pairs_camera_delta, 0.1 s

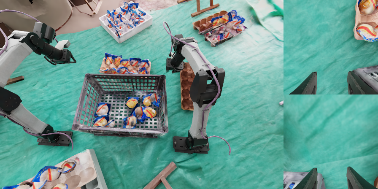R 185 -152 796, -13 36 93, 98 16 8, 36. L -420 -197 724, 22 11 97, 97 2 -23, 36. Camera 788, -2 -38 -92

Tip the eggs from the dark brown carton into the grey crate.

R: position x=-20 y=-12 z=+0 rotation rx=+0.4 ry=-6.1 rz=+3.1 grip=-1 | L: position x=+25 y=-14 z=+22 rotation rx=-1.7 ry=+2.5 rz=-0.4 grip=-1
